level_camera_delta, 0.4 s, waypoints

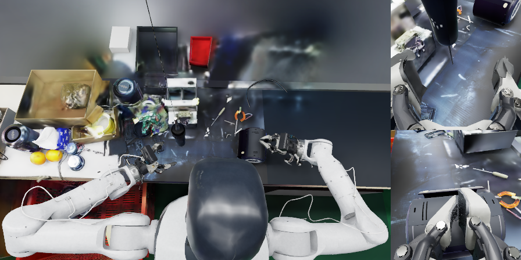R 282 1071 290, -94 20 27, 26 -6 96, 0. L -115 1034 227, 82 20 54, 54 6 -84, 86. Camera 1219, 0 95 30, 100 1 0

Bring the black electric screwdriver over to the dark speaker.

R496501501494500503500 L490491511494499497499
